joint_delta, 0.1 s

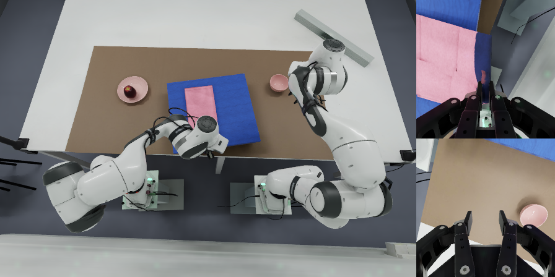R joints 10 -33 -9 -131 -5 99 -112, 385 -415 301, 0 0 -100, 90 43 0, 47. L joints -24 -31 -46 -137 -23 113 15, 137 -3 179, 0 1 -100, -93 -37 0, 12. Camera -146 -24 1179, 33 2 -94, 4 -100 0

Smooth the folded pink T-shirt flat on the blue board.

R500500500500500500500499 L502507499499500505503489
